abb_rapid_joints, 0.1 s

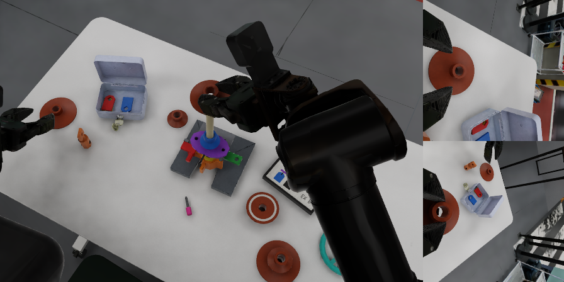R joints -69 -39 46 -107 -54 68 32, 524 -9 328, 26 71 -65, 94 -34 -1, 30. L joints 3 88 -47 -122 88 -18 44, 409 422 67, 74 20 -64, 25 -97 -1, 51. Camera 157 -213 954, 40 22 -89, 49 -87 0
T_ROB_R: MoveAbsJ [-69.5,-38.9,46.4,-106.7,-54.2,67.6,31.6], vmax, fine, tool0;
T_ROB_R: g_MoveTo 29.6;
T_ROB_L: MoveAbsJ [2.9,88.2,-46.7,-121.5,87.8,-17.6,43.6], vmax, fine, tool0;
T_ROB_L: g_MoveTo 51.1;

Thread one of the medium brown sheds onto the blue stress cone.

T_ROB_R: MoveAbsJ [-68.6,-39.2,46.8,-106.9,-53.8,66.7,31.4], vmax, fine, tool0;
T_ROB_R: g_MoveTo 16.7;
T_ROB_L: g_MoveTo 51.7;
